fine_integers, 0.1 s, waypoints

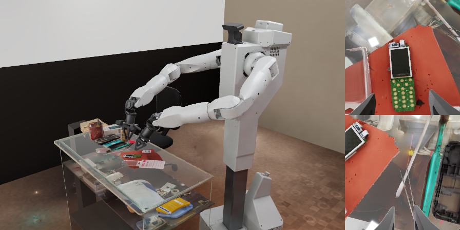R 798 -55 73, 25 26 -93, 51 -85 -10, 19. L 775 83 68, 54 -21 -82, -44 -90 -5, 56. Base. Camera 1179 1668 860, -35 -87 -34, -93 37 0
79754,-5533,7258,-28148,-7517,-4726,1930,77532,8293,6817,28324,-6806,9185,5624,0,0,0

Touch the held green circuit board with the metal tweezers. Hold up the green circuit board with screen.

79791,-5670,6013,-28286,-7246,-4769,1969,77328,8487,5159,28386,-6788,9115,5758,-36,0,-1
